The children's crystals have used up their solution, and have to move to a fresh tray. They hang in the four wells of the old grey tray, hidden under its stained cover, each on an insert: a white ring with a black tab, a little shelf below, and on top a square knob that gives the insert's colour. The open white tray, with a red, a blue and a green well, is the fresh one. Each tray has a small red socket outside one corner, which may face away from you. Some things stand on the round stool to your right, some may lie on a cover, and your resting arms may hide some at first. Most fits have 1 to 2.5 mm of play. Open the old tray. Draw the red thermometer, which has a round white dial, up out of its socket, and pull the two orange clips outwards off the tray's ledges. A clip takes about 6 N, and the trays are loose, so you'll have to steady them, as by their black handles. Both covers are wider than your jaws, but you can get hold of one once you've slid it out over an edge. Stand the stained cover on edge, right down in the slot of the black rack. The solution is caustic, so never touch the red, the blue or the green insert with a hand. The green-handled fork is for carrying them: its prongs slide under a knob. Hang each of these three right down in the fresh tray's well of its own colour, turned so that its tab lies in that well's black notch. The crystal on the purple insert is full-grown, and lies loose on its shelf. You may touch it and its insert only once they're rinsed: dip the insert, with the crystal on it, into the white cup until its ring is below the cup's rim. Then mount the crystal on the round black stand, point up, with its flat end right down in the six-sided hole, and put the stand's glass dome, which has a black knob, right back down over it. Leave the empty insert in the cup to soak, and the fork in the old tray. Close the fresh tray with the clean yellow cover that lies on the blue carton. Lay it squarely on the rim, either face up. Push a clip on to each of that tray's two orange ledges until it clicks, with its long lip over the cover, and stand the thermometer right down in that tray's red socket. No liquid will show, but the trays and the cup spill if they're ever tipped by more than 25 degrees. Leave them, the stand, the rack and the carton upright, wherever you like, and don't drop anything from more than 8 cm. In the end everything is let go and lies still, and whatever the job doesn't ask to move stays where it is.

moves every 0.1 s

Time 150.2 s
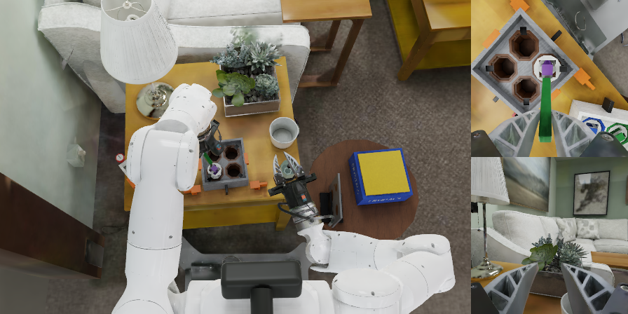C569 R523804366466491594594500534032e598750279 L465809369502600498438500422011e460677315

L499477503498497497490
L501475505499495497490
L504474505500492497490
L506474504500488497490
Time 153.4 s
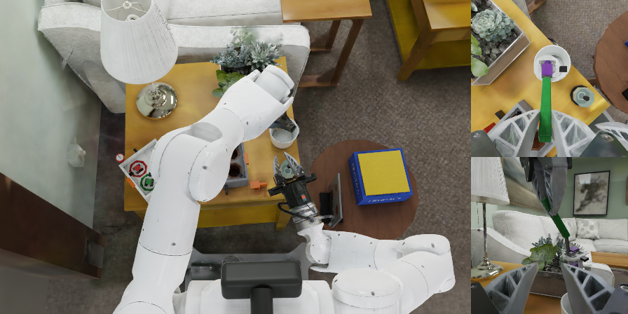C569 R523804366466491594594500534032e598750279 L518789384510597521580504440011e473677312

L517513500499486497490
L515515501499486497490
L512516502500487498490
L509516502501488499490e497519508
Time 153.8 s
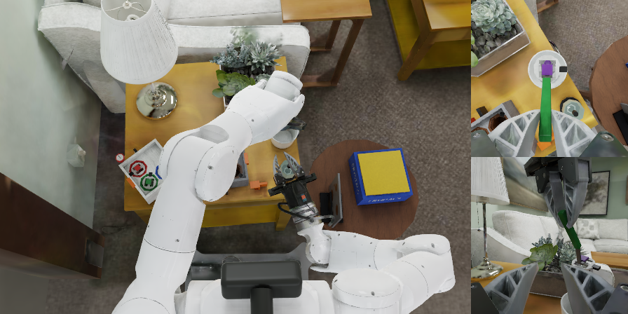C569 R523804366466491594594500534032e598750279 L523794385509597523590502457011e475682313

L507514502501491500490e492519510
L509512498499492497490
L507510498499494498490
L502509500499495499490
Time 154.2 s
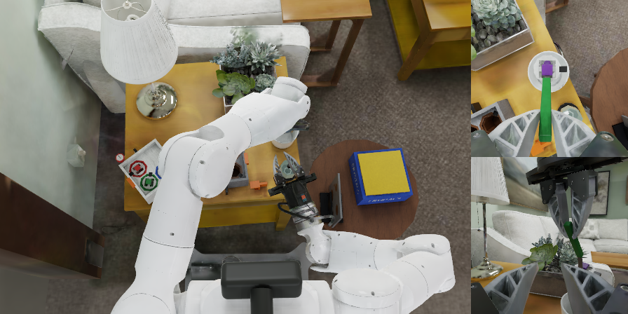C569 R523804366466491594594500534032e598750279 L525797385507597524594502466011e473687316

L504509500500494498490e492515507
L503509500500494499490
L505509498499495498490
L503506500499497499490
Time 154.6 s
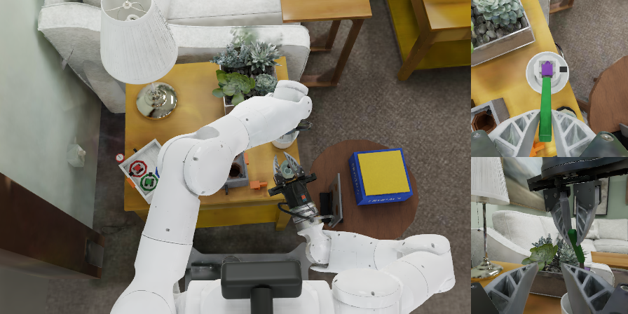C569 R523804366466491594594500534032e598750279 L527800385507597525596500473011e471692318

L501503499e493510504
Le494507503
L502502498
L500502499
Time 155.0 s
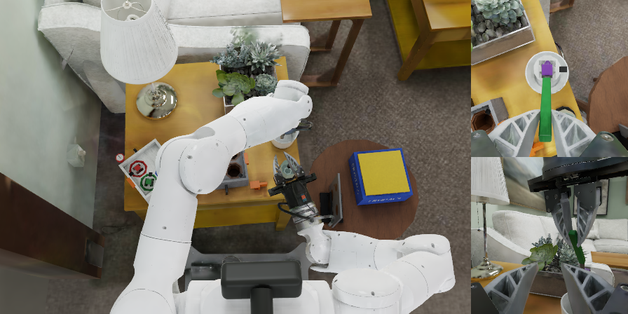C569 R523804366466491594594500534032e598750279 L527801385507597525596500473011e470694318

hold
hold
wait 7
L500509500
L500517500
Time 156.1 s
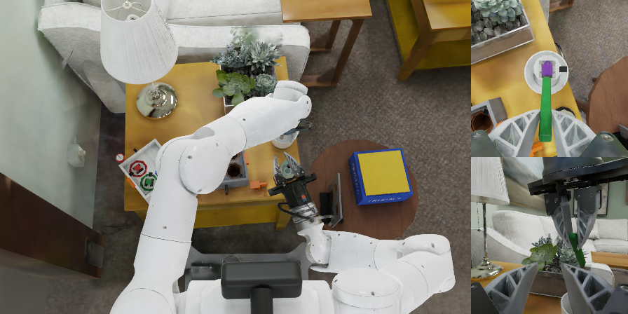C569 R523804366466491594594500534032e598750279 L527803385507597524596500474011e470696319

L499522499
L499523499e494524504
L499523500e492527504
L502524497
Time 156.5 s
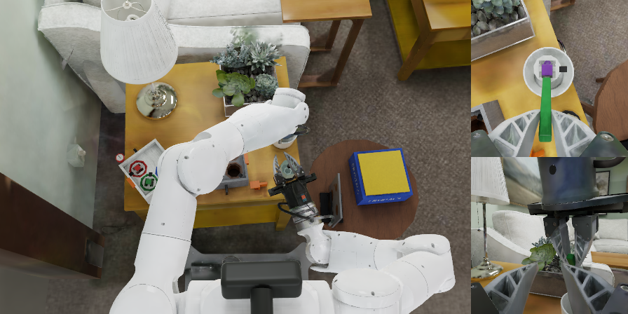C569 R523804366466491594594500534032e598750279 L527811386507597525596500474011e469704320

L501521497
L501517499
L500514499e496519500
L500509499e493516501
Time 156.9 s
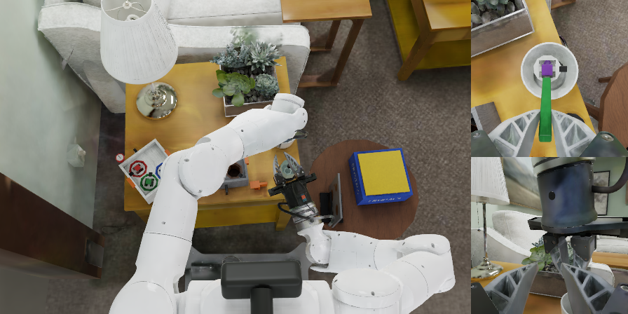C569 R523804366466491594594500534032e598750279 L526817386506596526596501473011e469710320

L503508496
L501507499
L500508500
L500508499
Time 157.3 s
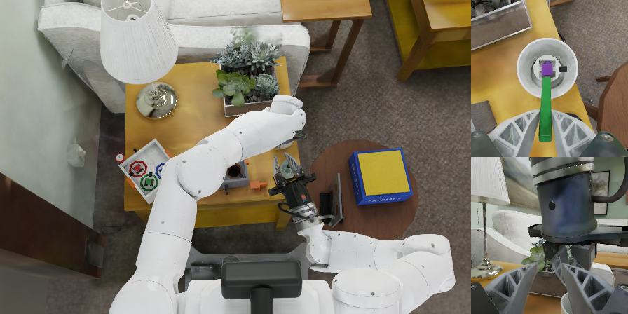C569 R523804366466491594594500534032e598750279 L527820385507597524597500474011e469714319

L500509499
L500507500
L500504500e498507500
Le497505500
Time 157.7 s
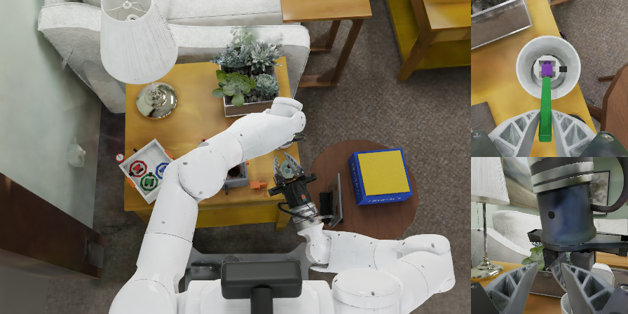C569 R523804366466491594594500534032e598750279 L526822386506597525596500473011e469716319

L502500498
hold
hold
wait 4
R495514503494505498500 L500489501
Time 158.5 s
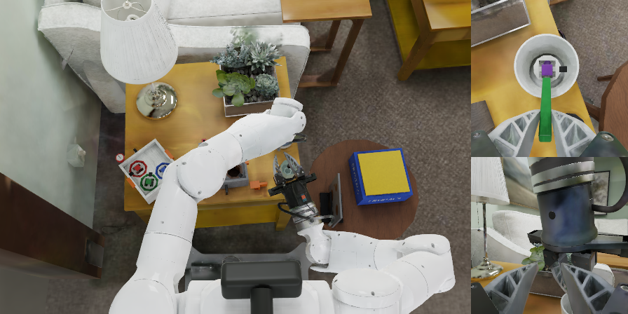C569 R524806366467493594595500533032e598750279 L527822385507597524596500474011e469716319

R491529506487510497500 L500479501
R488518503491506500500 L500483502
R486517502492506500500 L500482502
R489529505487510498500 L500478500
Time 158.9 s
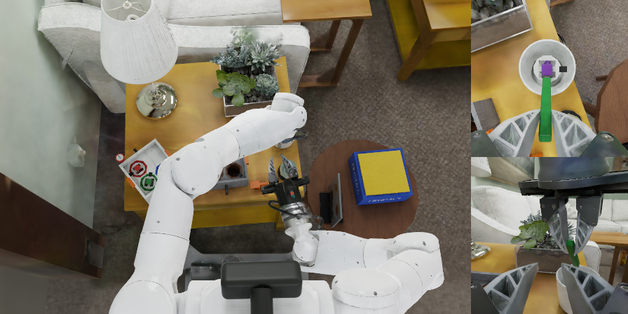C569 R521816368479510597598500521032e593754281 L527815385507597524597500474011e466712320

R488519503491506499500 L500482502
R487518503491506499500 L500482501
R490528505487510498500 L500479500e491493502
R487517504492506500500 L501483502e492497502
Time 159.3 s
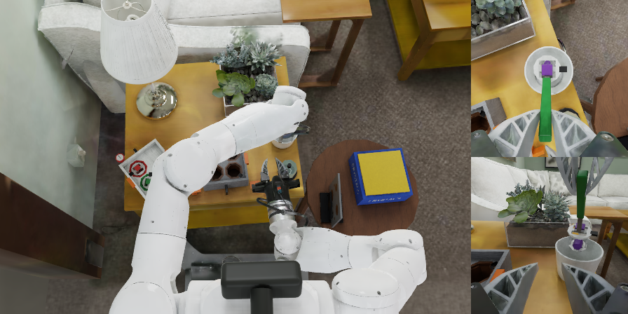C569 R517826369491525596600500510032e586758283 L526807386506597525597500474011e464707321

R490503502 L501481500
L499476497499499500490
L498466498499497500490
L497462498498496500490
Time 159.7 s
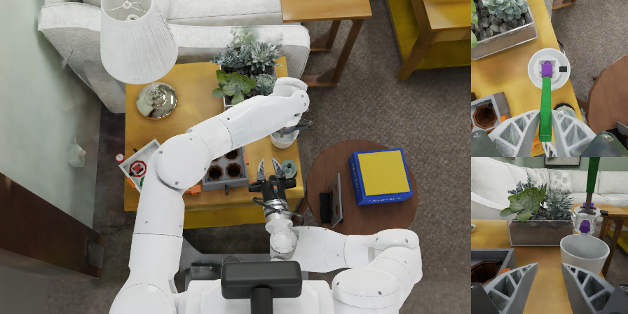C569 R516826370491526596600501509032e585759284 L526799384506597523597500476011e462704321

L498472499498497500490
L497474503498496500490e496502501
L495472504497495501490e498505501
L498477506496495498490
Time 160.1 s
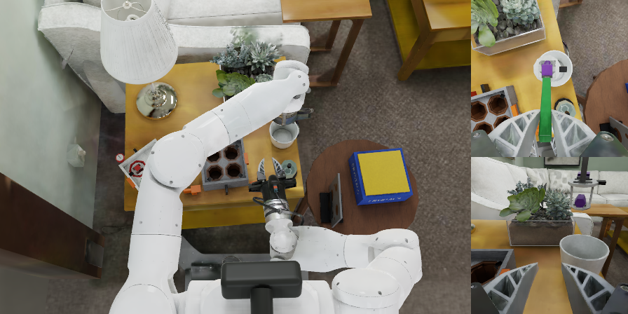C569 R516826370491526596600500509032e585759284 L524786385504598519599500483011e462702321

L498484510497496499490
L496490514498496500490
L497493516498496500490e523512496
L495498508497495500490e516514497
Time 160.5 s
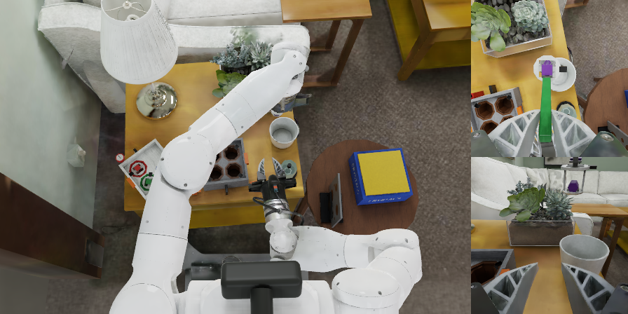C569 R516826370491526596600500509032e585759284 L521781390502599517599500487011e467703320

L498503496495494499490
L498503487496496500490
L497503484497496500490
L495505479496496500490
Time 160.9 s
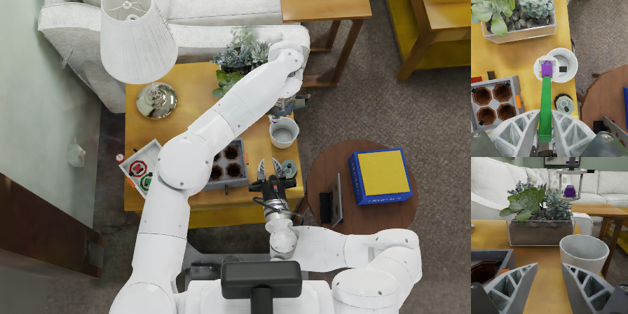C569 R516826370491526596600500509032e585759284 L520782385502599511600499496011e465705321

L494507476496496500490e478511504
L494515477496496500490e481516503
L498520478496495499490
L497516486497497501490
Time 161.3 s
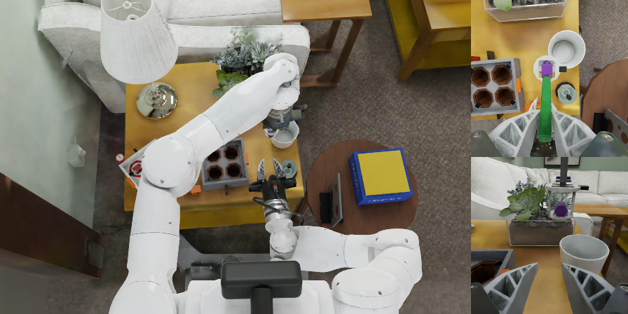C569 R516826370491526596600500509032e585759284 L518786378501600507600499503011e458709322

L496514492498499501490
L497515494498498500490
L497516495498498500490
L497514496498498501490
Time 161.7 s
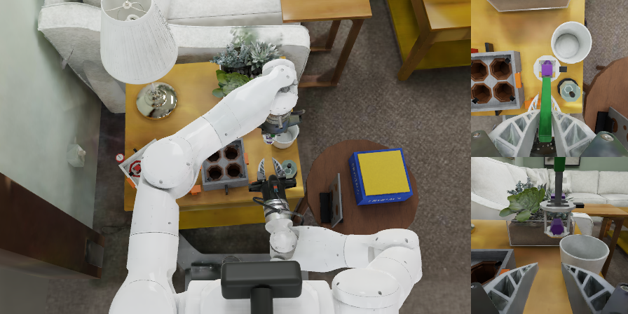C569 R516826370491526596600500509032e585759284 L517791375501600504600499505011e457711322

L497511497
L499509497e499510499
L499508497499499500490e499510499
L501508495
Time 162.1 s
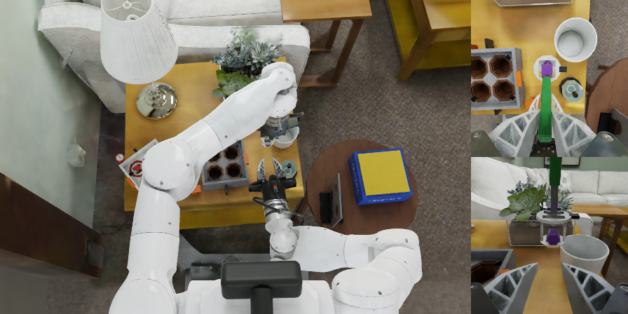C569 R516826370491526596600500509032e585759284 L516795374500600503600500507011e457714321

L499507497
L499507498499499500490
L499505498
L499504499
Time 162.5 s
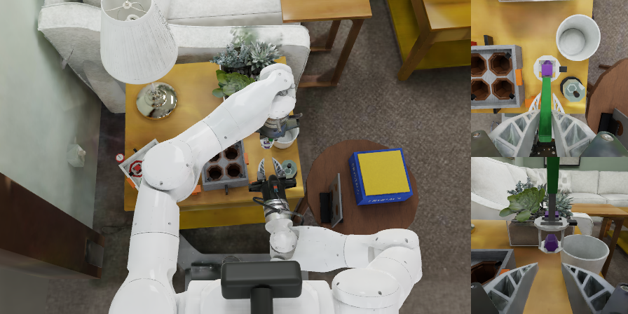C569 R516826370491526596600500509032e585759284 L516796374500600502600500509011e457715321

L500502499
L500502499
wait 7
R500500508501501500495
R500500516502501500495
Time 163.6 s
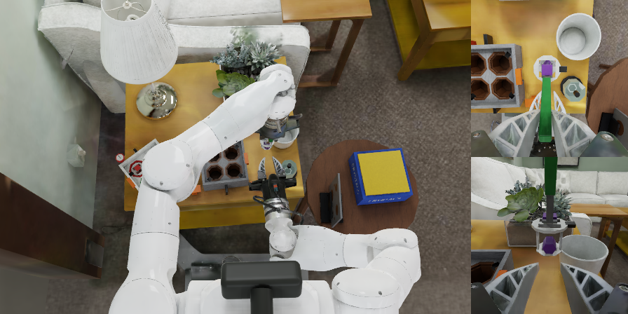C569 R516827371492526596600500508031e584759284 L516797373500600501600500509011e457716321

R498499519
R497499516501501501500
R498498513
R497499509
